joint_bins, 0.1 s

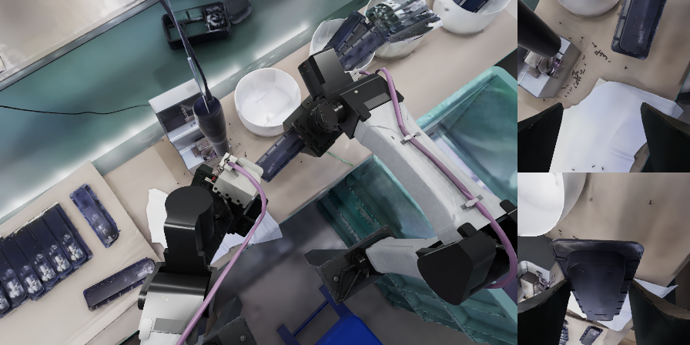R joints -2 88 76 -61 1 72, 325 -199 159, 30 -2 -95, -92 -28 -28, 56. L joints -35 71 60 -25 13 21, 279 -9 213, 51 -64 -58, -83 -53 -16, 76. Camera 153 0 759, 23 -13 -96, -50 -87 0

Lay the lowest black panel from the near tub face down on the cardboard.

128 127 126 129 128 128 129 120 132 123 145 128 134 228
